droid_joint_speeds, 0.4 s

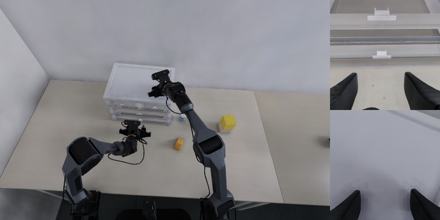R joints 22 121 -118 1 45 0, 514 -11 243, 62 34 -71, 48 -88 0, 56. L joints -47 110 -43 -63 -36 32, 376 100 67, 81 -4 -59, -5 -100 -1, 53. Camera -105 -49 1016, 53 0 -84, 5 -100 3

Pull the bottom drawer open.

[-0.01, -0.01, 0.12, 0.03, -0.12, -0.03, 0.43, 0.00, 0.00, 0.00, 0.00, 0.00, 0.00, 0.48]
